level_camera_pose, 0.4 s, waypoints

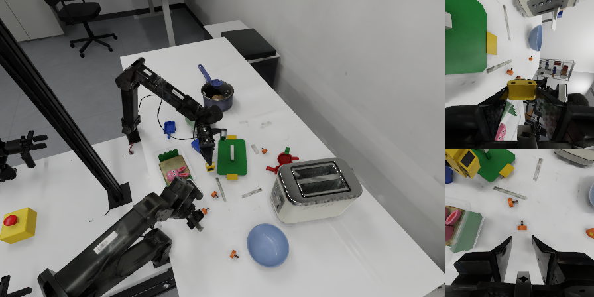R -93 744 321, 37 87 32, 64 0 -77, 38. L -51 696 492, 19 47 -86, 9 -88 -46, 54. Camera 798, 0 78 63, 100 0 0
R477686330537587532564500423038 L487674373519547414509412454054

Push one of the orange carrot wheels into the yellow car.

R481696334539586532563500423038 L487674373518547414509412454014
